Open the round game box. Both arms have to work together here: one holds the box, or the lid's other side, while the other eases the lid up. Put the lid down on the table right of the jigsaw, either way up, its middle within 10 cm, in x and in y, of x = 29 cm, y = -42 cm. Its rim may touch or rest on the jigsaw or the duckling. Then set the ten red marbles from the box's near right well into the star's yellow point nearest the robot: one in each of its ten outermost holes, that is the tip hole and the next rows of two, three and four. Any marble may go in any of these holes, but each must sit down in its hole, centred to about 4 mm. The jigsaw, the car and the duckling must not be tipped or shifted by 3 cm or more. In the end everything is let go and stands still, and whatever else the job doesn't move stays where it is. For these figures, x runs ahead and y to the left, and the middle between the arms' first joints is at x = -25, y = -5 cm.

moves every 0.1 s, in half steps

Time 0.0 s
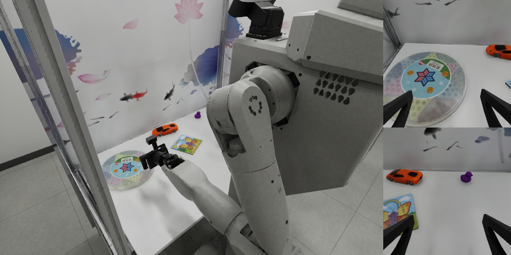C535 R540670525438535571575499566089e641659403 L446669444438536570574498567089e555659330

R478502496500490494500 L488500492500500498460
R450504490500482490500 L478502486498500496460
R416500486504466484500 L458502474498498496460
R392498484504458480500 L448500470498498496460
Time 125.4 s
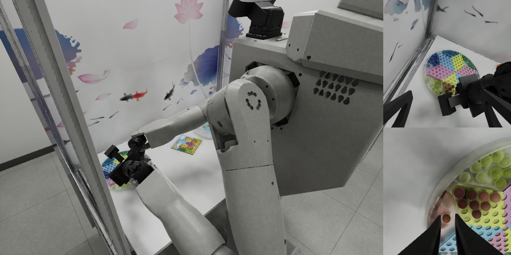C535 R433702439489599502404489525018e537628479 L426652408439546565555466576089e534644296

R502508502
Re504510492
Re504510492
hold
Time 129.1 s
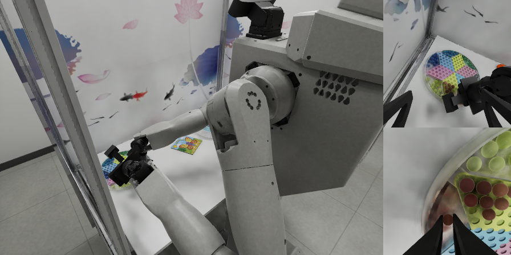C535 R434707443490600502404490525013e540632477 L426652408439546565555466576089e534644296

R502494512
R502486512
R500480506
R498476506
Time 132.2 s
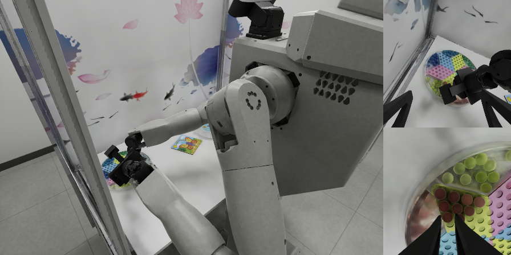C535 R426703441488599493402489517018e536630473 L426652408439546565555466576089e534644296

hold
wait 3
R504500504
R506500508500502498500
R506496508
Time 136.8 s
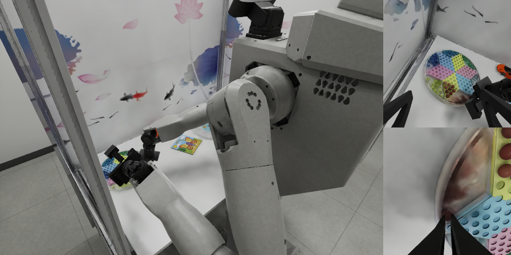C535 R442705455488599500401488508007e549631490 L426652408439546565555466576089e534644296

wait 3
R500504500
R500506500
R500506498
R500506496
R498504496
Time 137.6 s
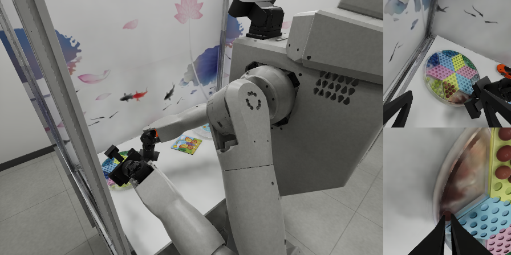C535 R441705455488599501401488508007e548631490 L426652408439546565555466576089e534644296

R500506496
R502496496
R502486498
R498472498500502500512
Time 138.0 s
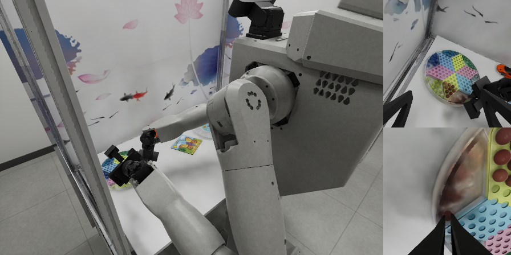C535 R441705454487599500401487508007e548631489 L426652408439546565555466576089e534644296

R492458500500500500512
R490472500500500502507
R490490500
R494502498
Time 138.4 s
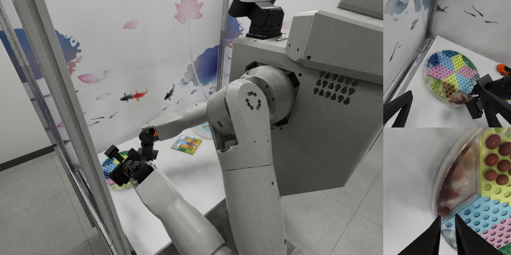C535 R440702453488599500401488507018e547629490 L426652408439546565555466576089e534644296

R496504496
hold
R498496502
R496492500
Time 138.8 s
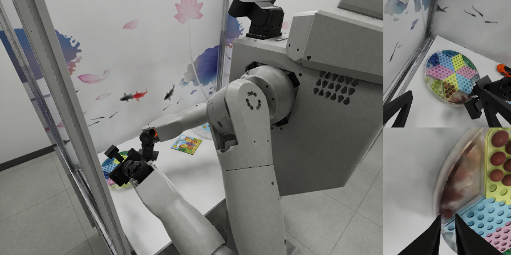C535 R441703453488599500401488508018e547630490 L426652408439546565555466576089e534644296

R496492500
R496492500
R496492500
R496494502
R498496502
hold
R500492500500490500491
R500484500498482500491
R498478504500464502495
R500476508500452502500
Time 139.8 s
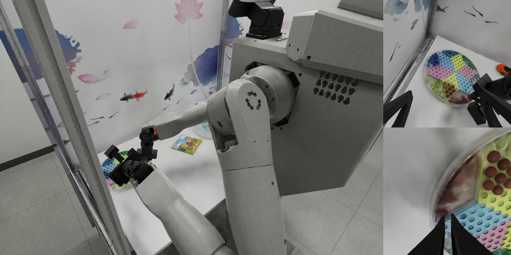C535 R440700451487599497401487489008e547628491 L426652408439546565555466576089e534644296

R502486514500442500500
R502494516500440502500
R502498514500442502500e504494510
R502500514502446502500e506502504
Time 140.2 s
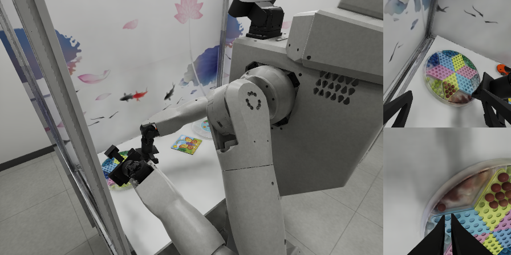C535 R440698453488599491415485449008e546624495 L426652408439546565555466576089e534644296

R504508508500462500500
R504508506500474500500
R502514502500488500500
R498518500e504520484
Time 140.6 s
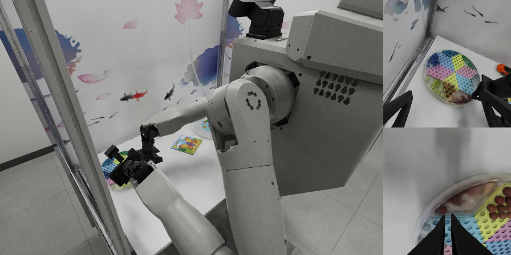C535 R441700453489599489425485436008e547624495 L426652408439546565555466576089e534644296

R498522500e504526478
R506528490
R506524490
R502516494
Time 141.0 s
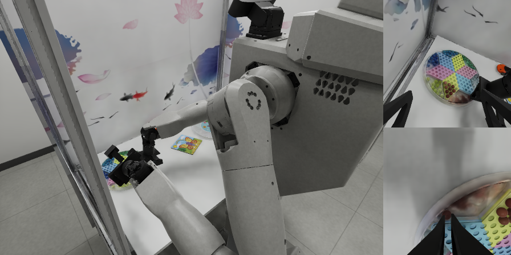C535 R441704453489599489424485437008e548627493 L426652408439546565555466576089e534644296

R500510500
R500508502
R500506502e502512490
Re502510490
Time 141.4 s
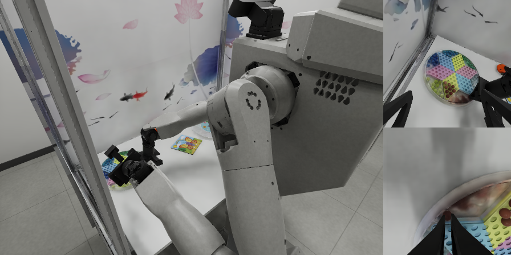C535 R441705454489599490424485437008e548628492 L426652408439546565555466576089e534644296

R502506496
R502502500
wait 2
R504502500502500498500
R506504500504498496500
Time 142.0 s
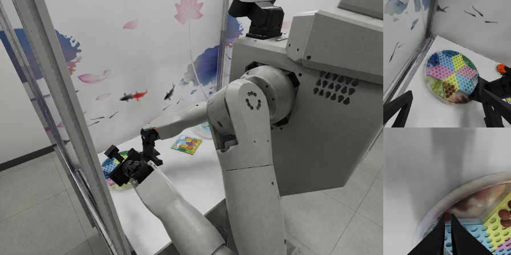C535 R441705454490599490424486436008e548629491 L426652408439546565555466576089e534644296

R500506498
R496508496500500500500
R496506494
R498506492
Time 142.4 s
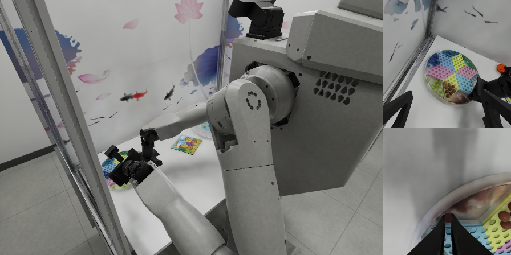C535 R440705453490599491424487436008e547629490 L426652408439546565555466576089e534644296

R496506486
R496506482e496512482
R496506480e496514480
R498508478
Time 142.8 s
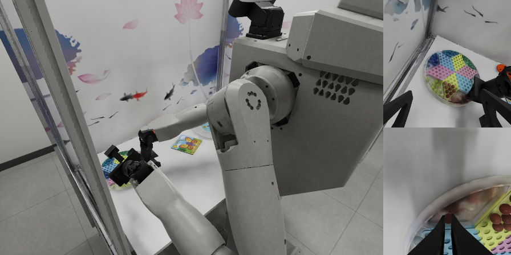C535 R439705451490599490424486436008e546630488 L426652408439546565555466576089e534644296

R498506486
R500504492
R500494496
R502484498
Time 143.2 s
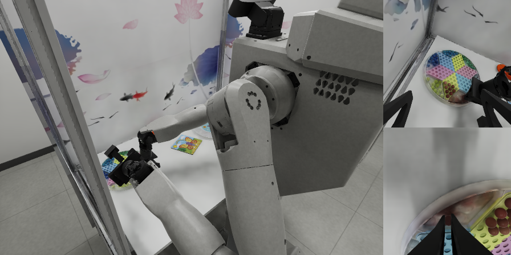C535 R439706449490599491424487436008e545630487 L426652408439546565555466576089e534644296

R500470500500522500511
R498460498500544500511
R496470498500554500507
R502492500500552498500
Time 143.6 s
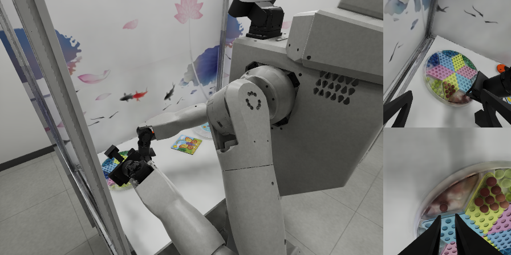C535 R437698449488599494409487461018e546632486 L426652408439546565555466576089e534644296

R504506496498552498500
R504508494498552498500
R504506494500552498500
R500500498500552498500
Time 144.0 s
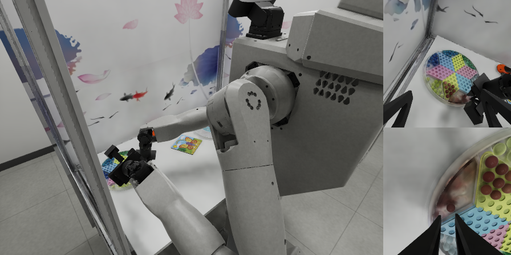C535 R439701450489599499401489498018e548635483 L426652408439546565555466576089e534644296

R496498494500550498500
R494498494500550498500
R498508494500530500500
R502520490500510500500
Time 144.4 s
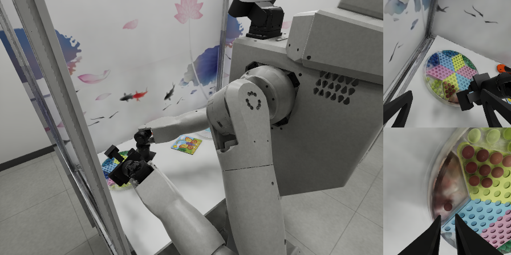C535 R438700449490599502404490525018e547637479 L426652408439546565555466576089e534644296

R502518494
R500512498
R498504498
hold
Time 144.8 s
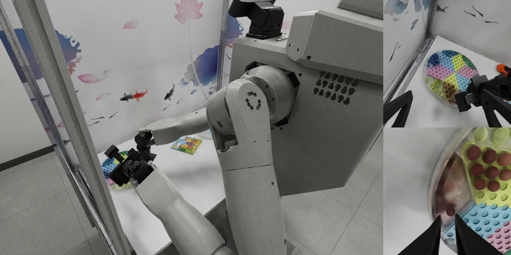C535 R438703449490600502404490526018e547638478 L426652408439546565555466576089e534644296

hold
hold
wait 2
R498502508500474502500
R498502514500450504500
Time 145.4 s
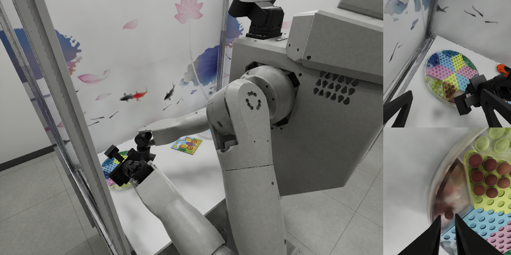C535 R437703447489599500402489513018e547638478 L426652408439546565555466576089e534644296

R500510518502462502500
R500514524502484502500
R500518504500494500500
R500518488498494500500
